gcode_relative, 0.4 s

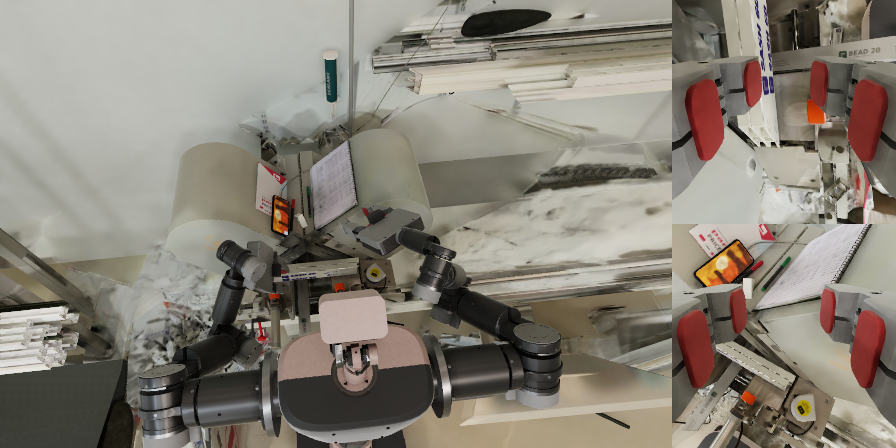R 517 -70 390, 70 37 -62, 47 -88 0, 71. L 464 185 122, 24 -24 -94, -95 12 -27, 48. Camera -197 33 1428, 56 -3 -83, -10 -99 -3

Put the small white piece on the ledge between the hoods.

T1 G91 G1 X0.0 Y0.0 Z0.0 A0.0 B0.0 C0.0 S71.0
T2 G91 G1 X-6.1 Y23.7 Z-5.6 A2.3 B2.0 C-3.7 S45.6
